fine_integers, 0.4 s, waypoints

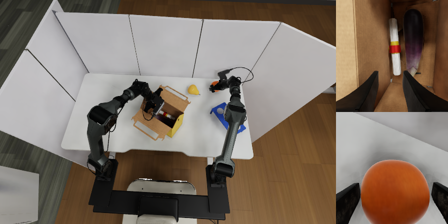R 600 -359 32, 45 21 -87, 42 -91 0, 99. L 361 40 147, 8 -35 -93, -82 51 -26, 32. Camera -153 -38 1067, 46 2 -89, 5 -100 1
59989,-35944,3201,-28627,-6370,-7564,9916,36060,4006,14668,14020,-26486,5418,3220

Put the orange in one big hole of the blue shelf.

60294,-35853,3424,-28617,-6357,-7753,9942,36055,4011,14683,14019,-26487,5418,3300
